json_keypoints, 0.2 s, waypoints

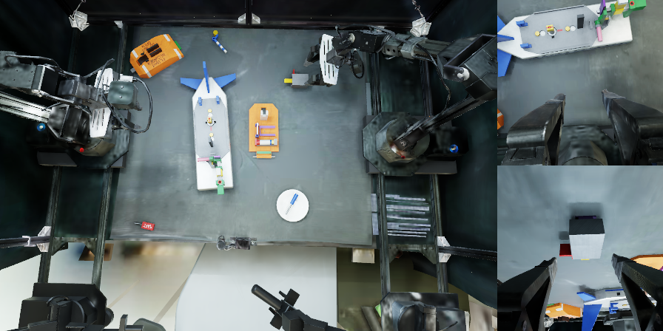R 219 -192 64, 1 39 -92, -100 1 -1, 58. L -7 263 258, 0 -47 -88, -100 1 -1, 39. Camera -248 -16 963, 18 0 -98, 3 -100 0
{"right": {"points": [217.5, -239.3, 174.4, 258.1, -192.9, 64.2, 179.6, -192.0, 63.6]}, "left": {"points": [-7.7, 319.0, 364.3, -36.7, 263.3, 258.0, 21.9, 262.6, 258.5]}}

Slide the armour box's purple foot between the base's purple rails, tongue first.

{"right": {"points": [216.1, -234.9, 157.0, 255.4, -189.3, 46.1, 176.8, -188.9, 46.2]}, "left": {"points": [-7.9, 319.0, 364.5, -37.1, 263.3, 258.1, 21.9, 262.5, 258.7]}}
